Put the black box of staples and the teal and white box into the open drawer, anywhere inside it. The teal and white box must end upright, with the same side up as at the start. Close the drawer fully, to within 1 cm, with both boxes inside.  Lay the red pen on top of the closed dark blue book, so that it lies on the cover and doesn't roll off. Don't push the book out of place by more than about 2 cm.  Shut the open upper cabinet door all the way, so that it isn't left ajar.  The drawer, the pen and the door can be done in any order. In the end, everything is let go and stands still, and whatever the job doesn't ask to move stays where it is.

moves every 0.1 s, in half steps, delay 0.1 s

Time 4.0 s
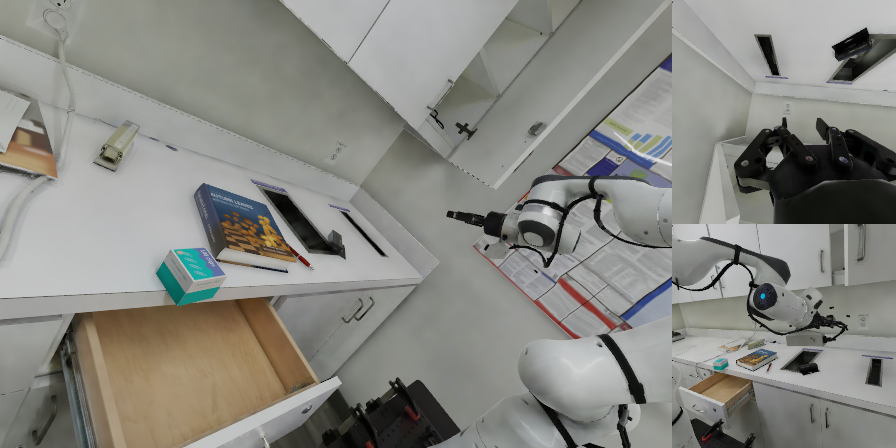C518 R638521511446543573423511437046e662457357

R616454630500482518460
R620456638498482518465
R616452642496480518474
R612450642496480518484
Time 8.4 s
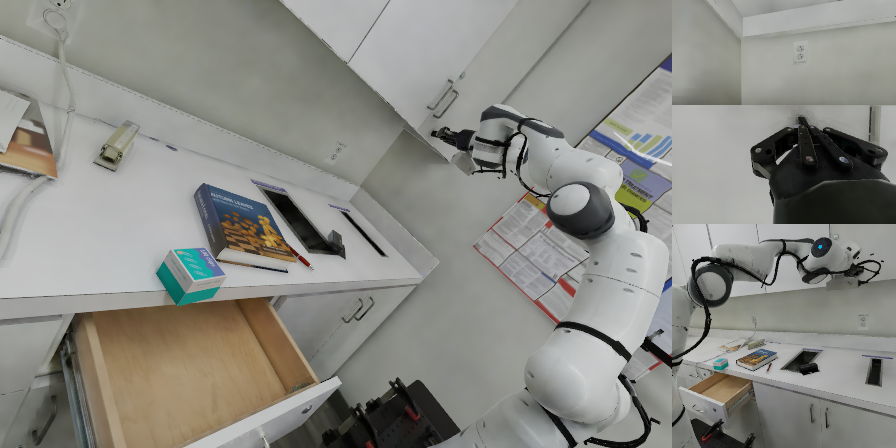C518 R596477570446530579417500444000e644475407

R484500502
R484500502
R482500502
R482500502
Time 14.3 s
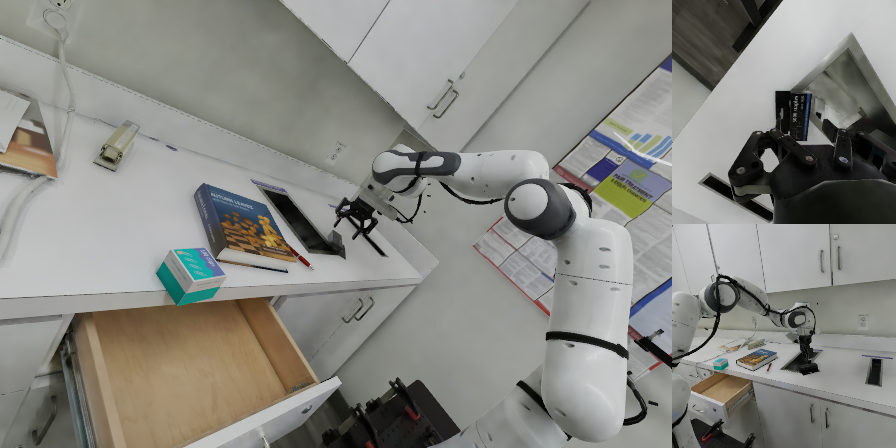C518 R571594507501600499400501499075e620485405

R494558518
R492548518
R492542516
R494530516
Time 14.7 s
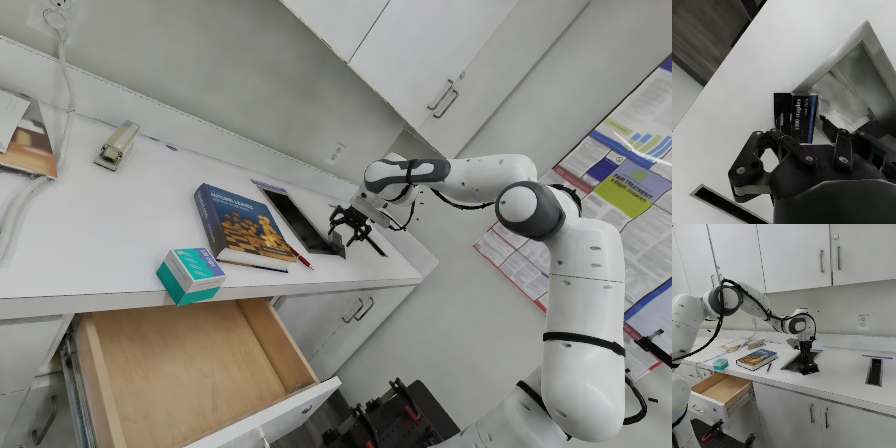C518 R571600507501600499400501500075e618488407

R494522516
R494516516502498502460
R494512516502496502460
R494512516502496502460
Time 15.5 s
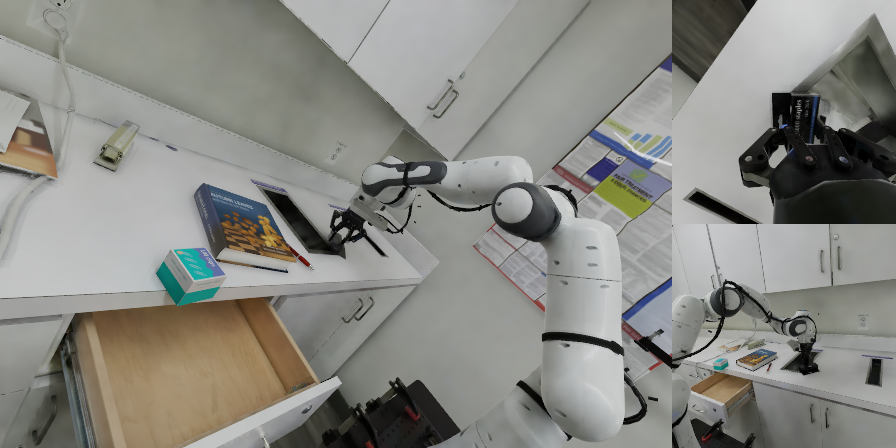C518 R570602507500600499400500499040e618489408

R496508510500500500460
R498508508500500500460
R500508504
R502508502
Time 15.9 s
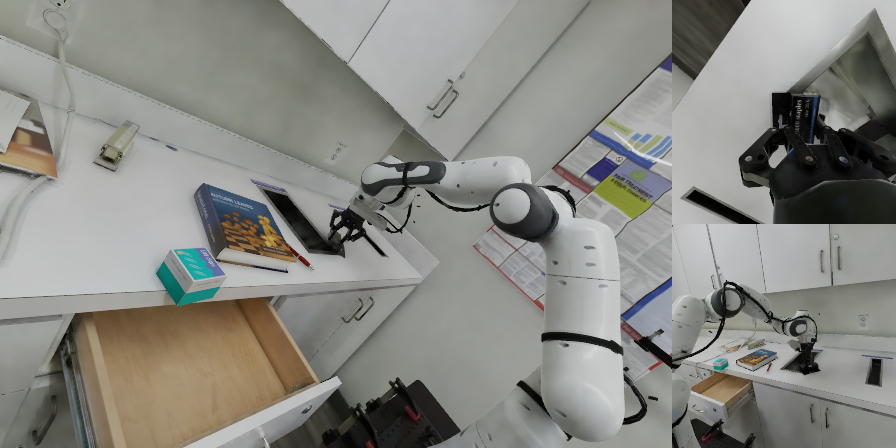C518 R570602509500600500400500498040e617490408

R502506500
R502508500
R502492498
R502478498
R504452496
R504426494
R508408490
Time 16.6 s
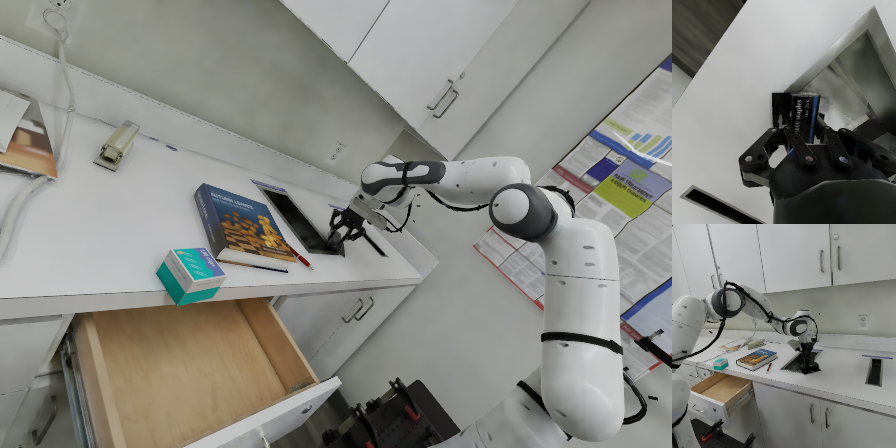C518 R569601510499600501400499498040e618490408

R512396482
R514402478
R516412474
R518436474496500494490
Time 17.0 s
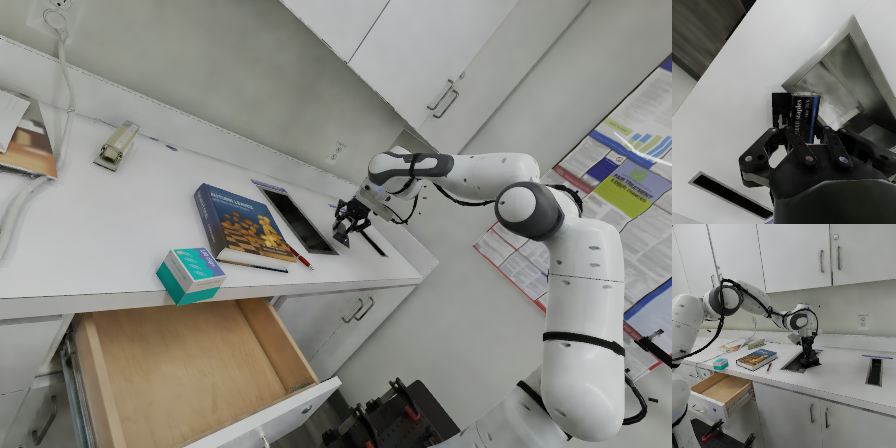C518 R568591511497600501400497498040e619488407

R518454474496500494490
R518466474498500494490
R518470476498500492490
R518470476498500492490
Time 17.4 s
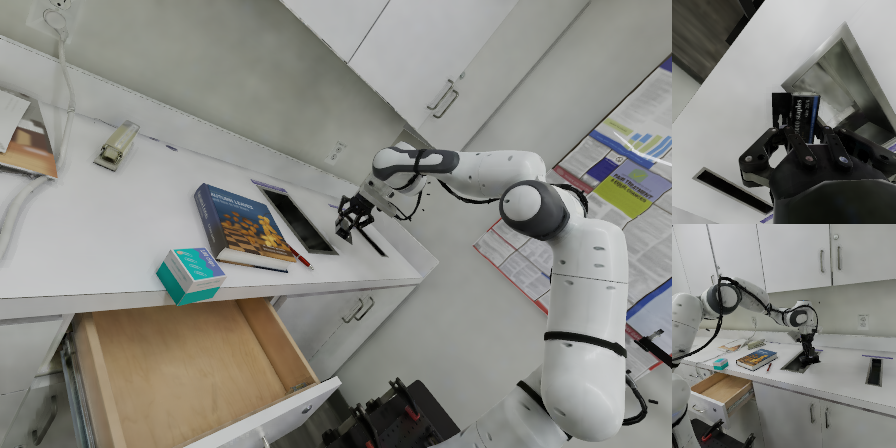C518 R568589511497600501400497498040e620486406

R518470476498500492490
R516472478498500494490
R514478482
R510488486
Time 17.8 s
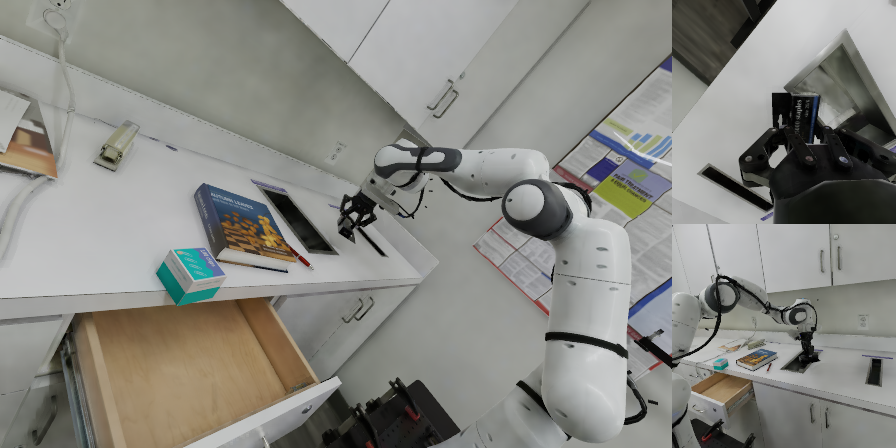C518 R570585509500600500400500497040e620485405

R508498492
R502504496
R498506500
R496506502
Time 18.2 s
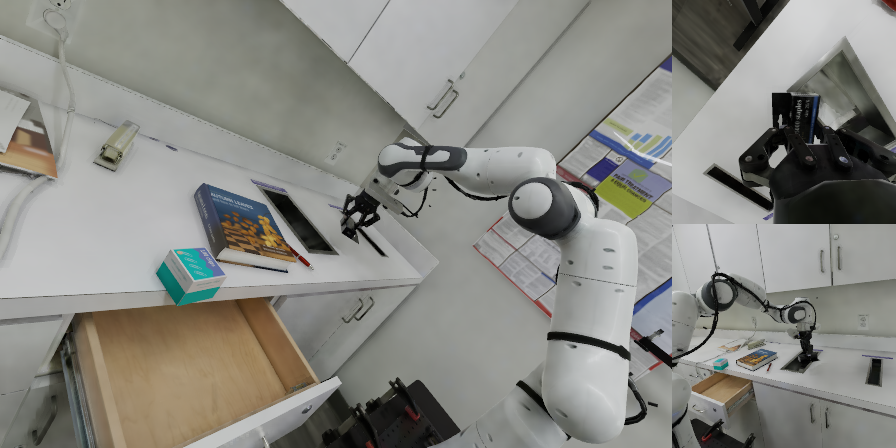C518 R571585507500600499400500498040e621483404

R496502506
R496502506
R496502508
R496502508
R496502508
R496500508
R496500508
R496502508
R496502506
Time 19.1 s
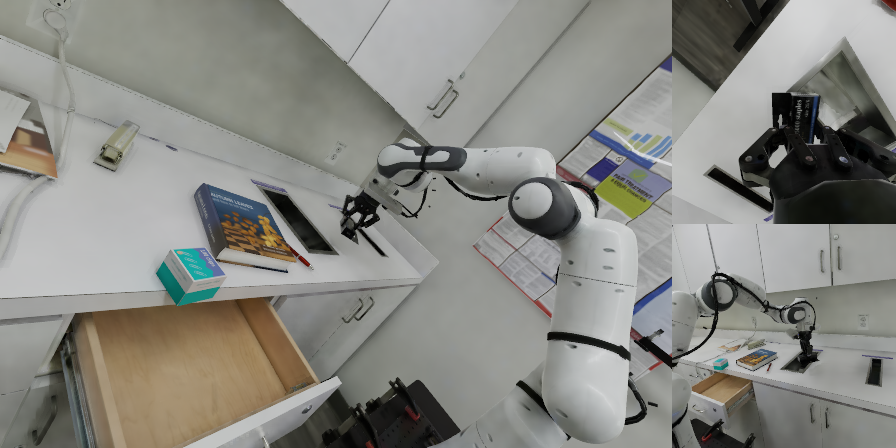C518 R571585507500600500400500498040e621483404

R498502506
R498502504
R498502504
R498502502
R500502502
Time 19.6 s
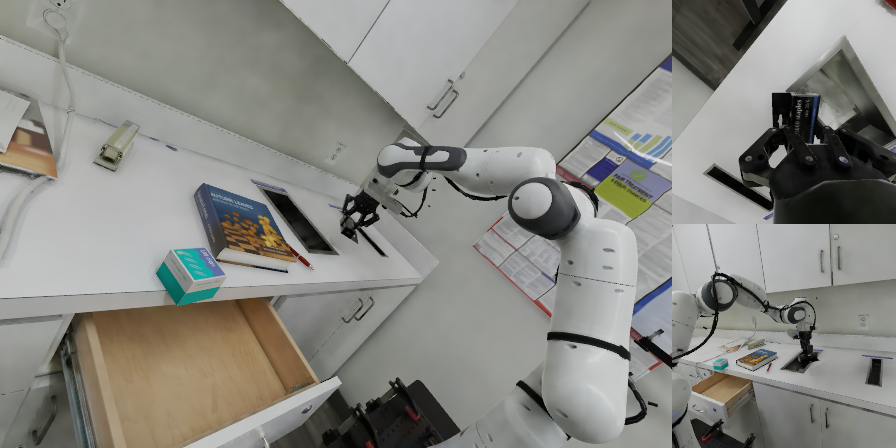C518 R570585508500600500400500498040e620483404

hold
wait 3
R502500480500498500490
R504500458500494500490
R504498418500488500490
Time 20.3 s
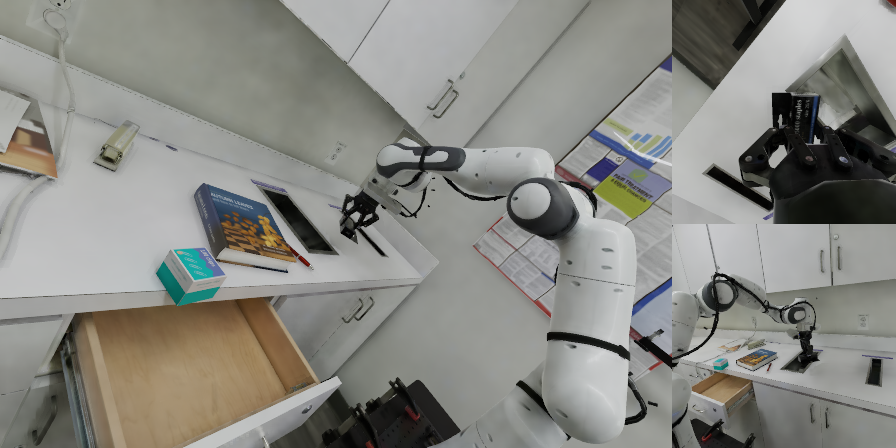C518 R570585508500600500400500498040e620482403

R506496378498482500490
R496488332498474502490
R489484302498470502490
R473482284498466504490
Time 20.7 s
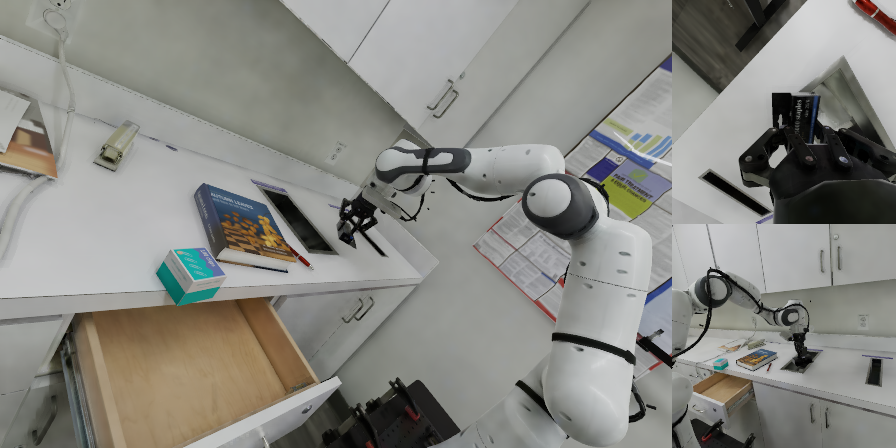C518 R568586493502600501401502489040e622477395

R463482276498464504490
R449486282498466504490
R439488290498468504490
R433490300500468504490
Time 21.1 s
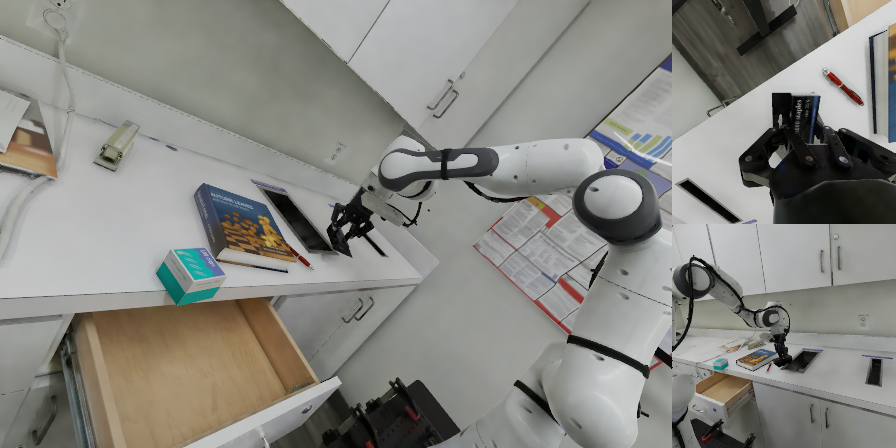C518 R557585464501600500404501472040e627468383

R431490310500470502490
R435492314500470502490
R439492316500470502490
R451496314500470502490
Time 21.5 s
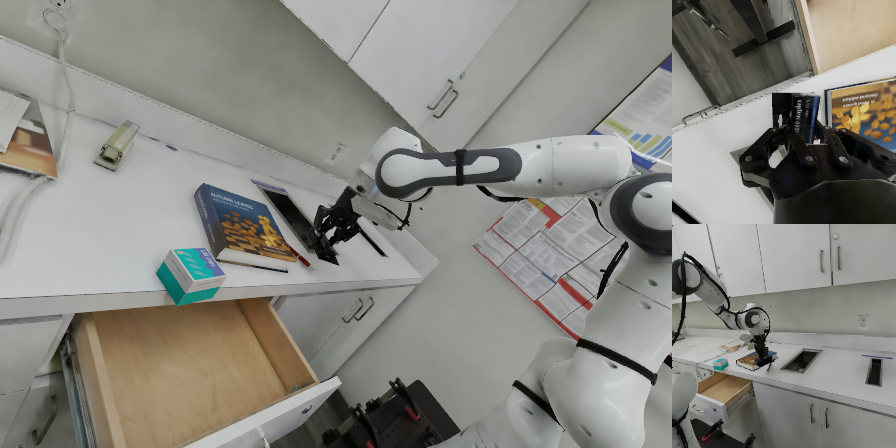C518 R545585441501600500409501458040e629465376

R461498312500470502490
R477502308500470502490
R489504308502470502490
R505512310502470502490
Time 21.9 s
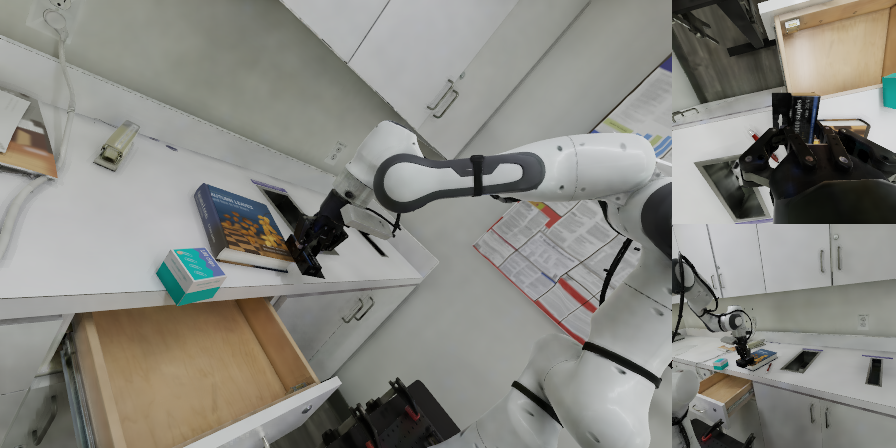C518 R534586409500600499418500443040e630463369

R515520312502470500490
R522544340502474500490
R524564368502478502490
R524592412500486502490
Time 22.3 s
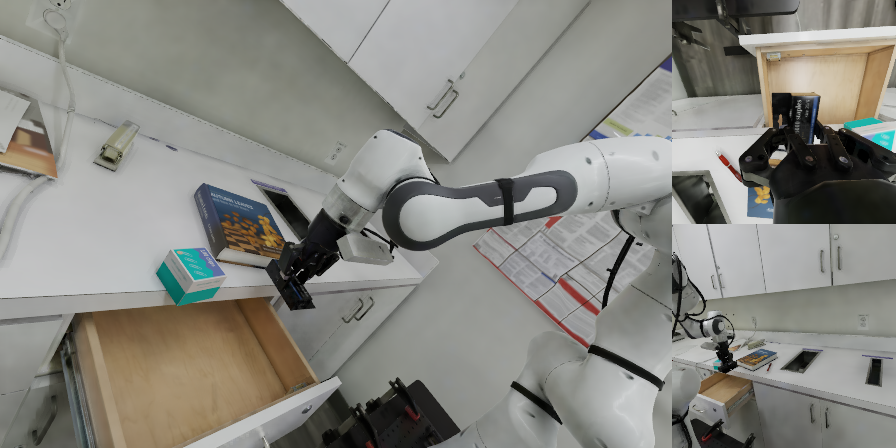C518 R532590385500600500426500433040e631462364

R522612446500492500490
R518630474
R514638490
R510642494
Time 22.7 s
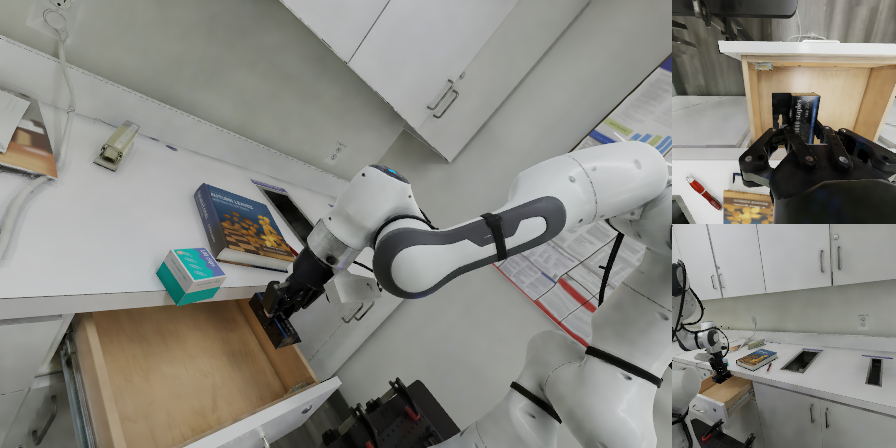C518 R534607376500600499430499429040e623466364

R508642496
R506634498
R504628498
R500602500
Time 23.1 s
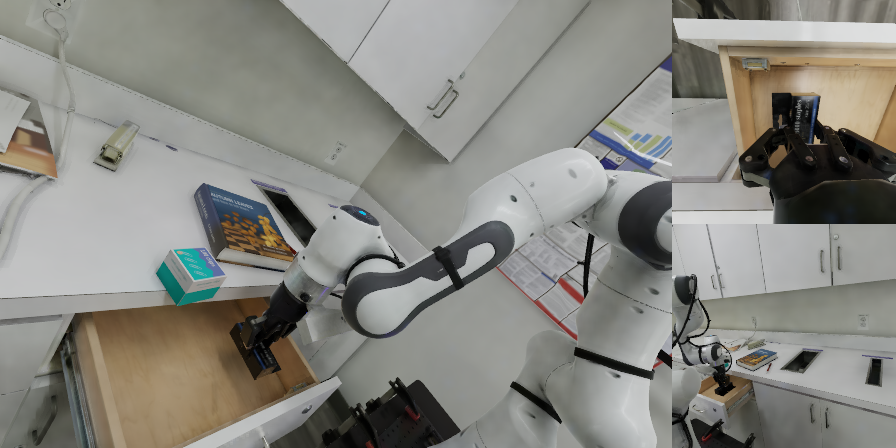C518 R535625376500600499430499429040e611473366

R498582502
R498556504
R498538504
R500528504
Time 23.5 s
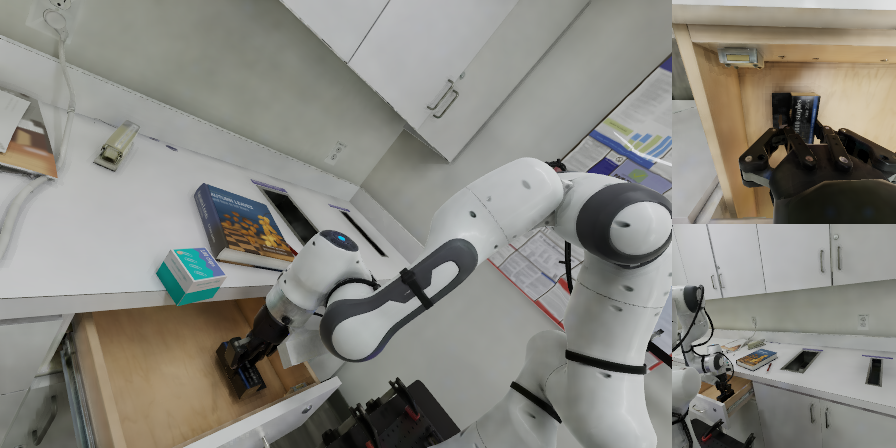C518 R535638375500600499430499429040e602481367

R502524504
R504518504
R506512504
R508506504
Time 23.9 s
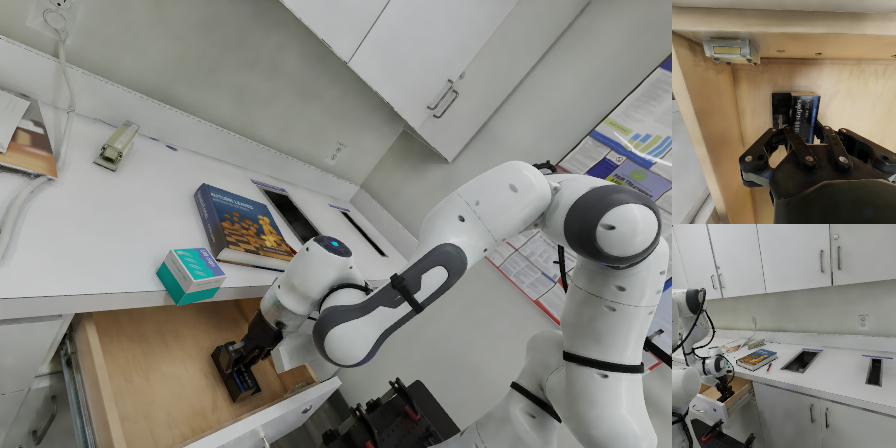C518 R534641375500600499430499429040e600483367

R508504504
R508504504
R508502502
R508502502
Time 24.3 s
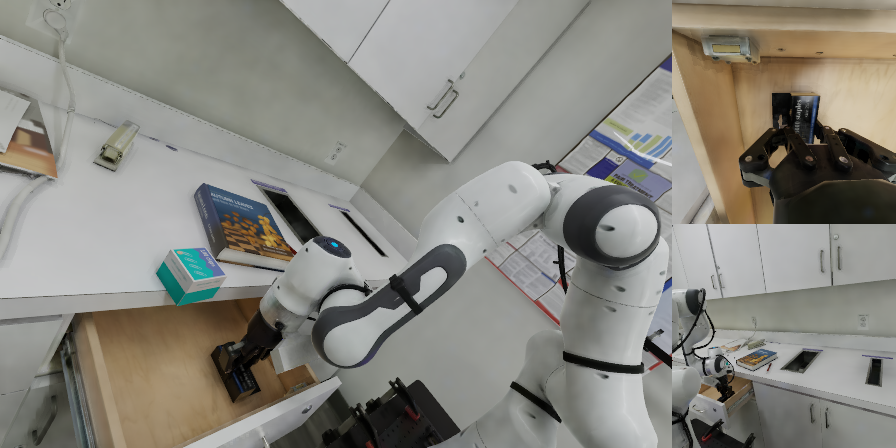C518 R534641375500600499430500429040e600483367

R508502502
R508502502
R508502502
R508502502
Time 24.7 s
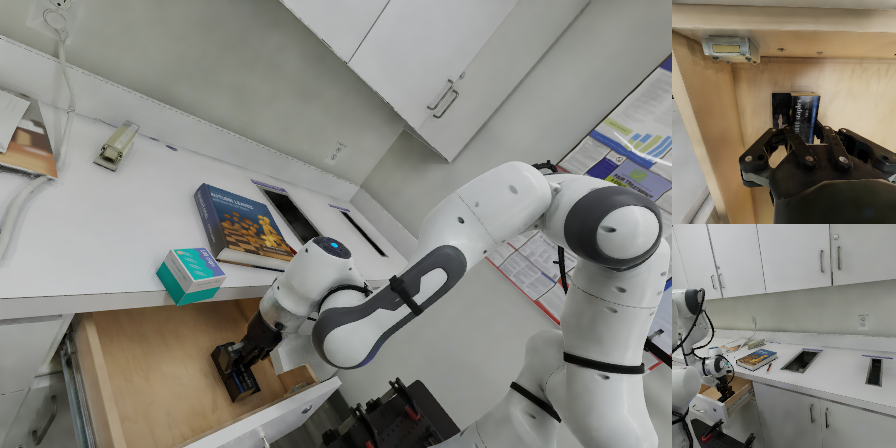C518 R534641376500600500430500429040e600483366

R508502502500502500530
R508502502500502500531
R508502502500502500531
R506502500500500500523
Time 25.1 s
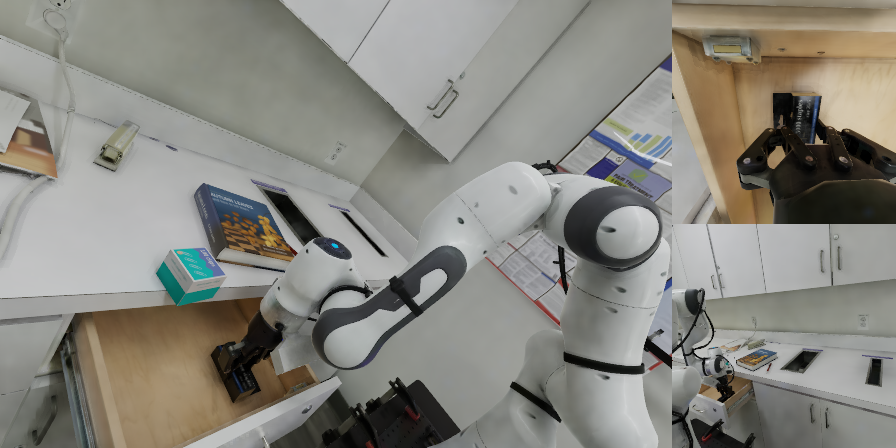C518 R535641376500600500430500429052e600483366

R500498494500500500514
R498496494
R496496494
R496496496
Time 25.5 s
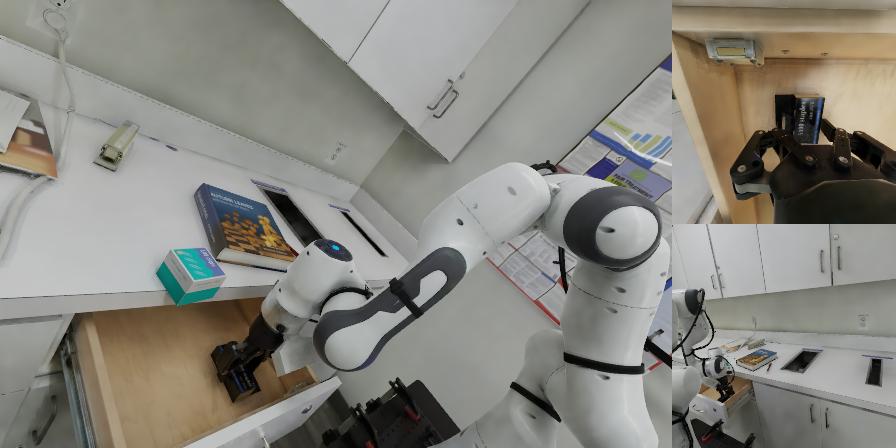C518 R536642376500600500430500429070e599483366

R498496498
R498496500
R498496500
R498496500
R498496500
R498476500
R498456500
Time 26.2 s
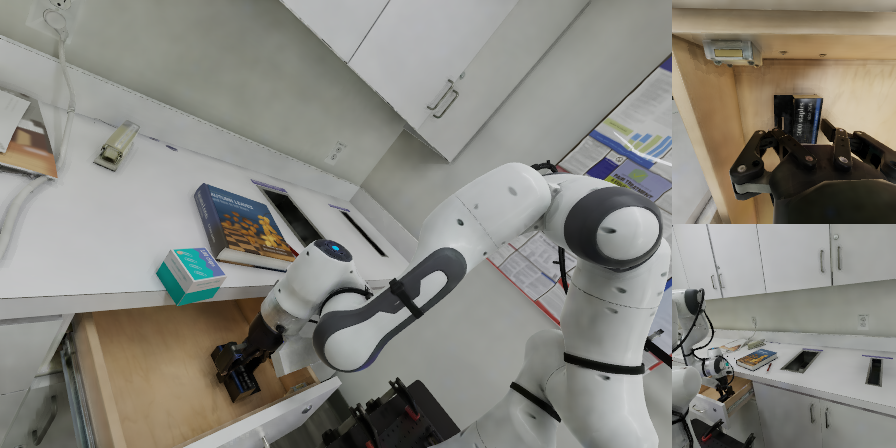C518 R535642376500600500429500429070e600482366

R500420500
R508390500
R518354498
R524328498
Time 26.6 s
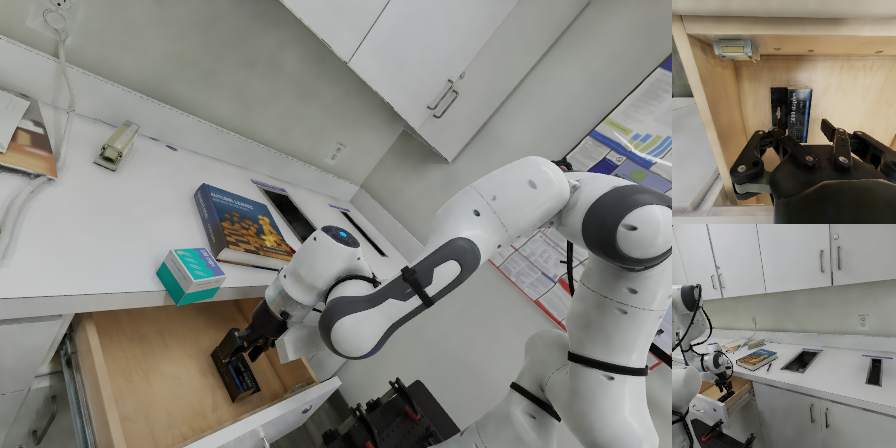C518 R532630376498600501429499430070e607476364

R528310496
R530302496
R514306496498498496518
R498314496498498496518
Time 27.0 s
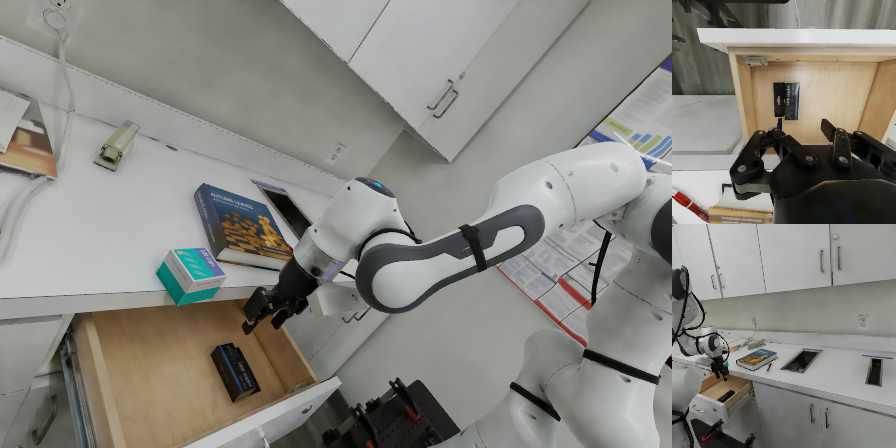C518 R531602376498600500429499430072e623465362

R446354496498490496516
R398390494500482494506
R360440492500476494500
R336480492500474492500
